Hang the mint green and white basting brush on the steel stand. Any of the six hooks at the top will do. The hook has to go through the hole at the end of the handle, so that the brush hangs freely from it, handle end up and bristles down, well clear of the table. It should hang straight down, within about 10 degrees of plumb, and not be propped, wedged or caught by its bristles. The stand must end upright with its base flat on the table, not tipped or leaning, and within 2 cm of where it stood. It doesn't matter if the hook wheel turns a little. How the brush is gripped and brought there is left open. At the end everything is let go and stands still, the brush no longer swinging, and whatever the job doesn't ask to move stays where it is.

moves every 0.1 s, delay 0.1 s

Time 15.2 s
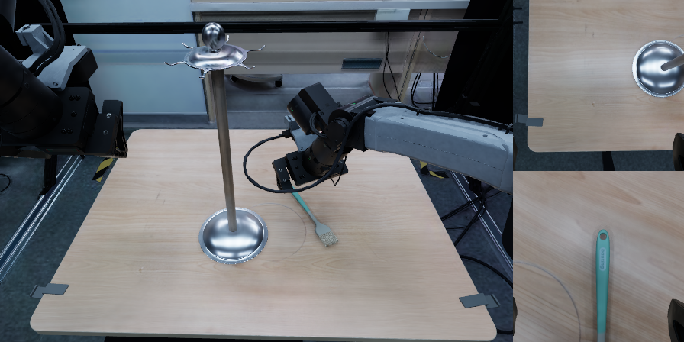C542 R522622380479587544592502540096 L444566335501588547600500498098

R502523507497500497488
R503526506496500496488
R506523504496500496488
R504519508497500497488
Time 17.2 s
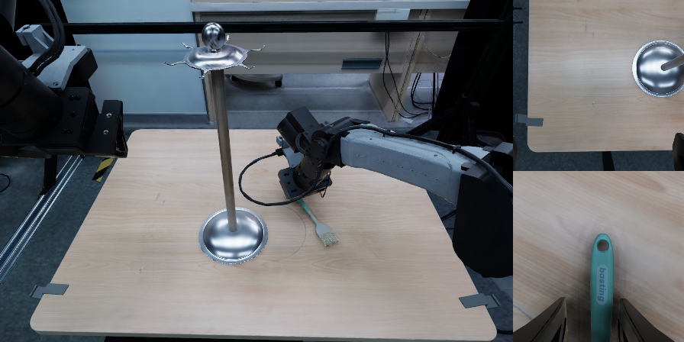C542 R521638385483590540592500540034 L444566335501588547600500498098

R502506499
R500505498
R499503498
R499501499
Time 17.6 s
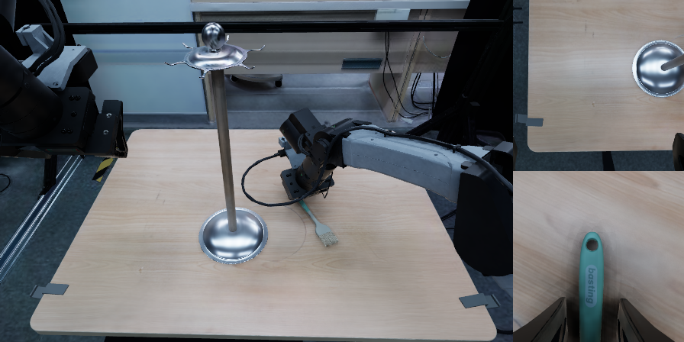C542 R522639386483590540592500540034 L444566335501588547600500498098

R499501498
R499501498
R499501498
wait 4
R500502499
R501502499499500500494
R501502499499500499494
R501502499500501499488
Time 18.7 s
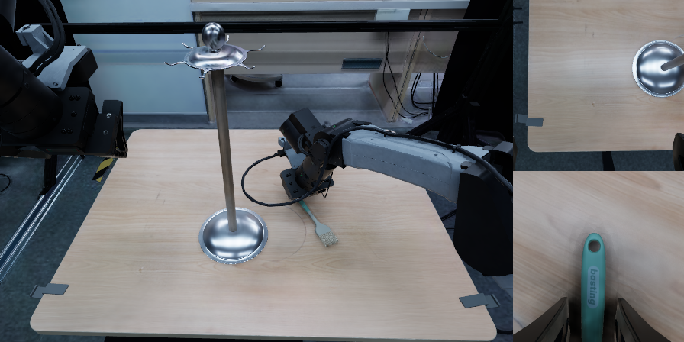C542 R522639386483590540592500540030 L444566335501588547600500498098

R501502499500501499488
R502502500500501499488
R502502500499501499490
R502502499499500499491
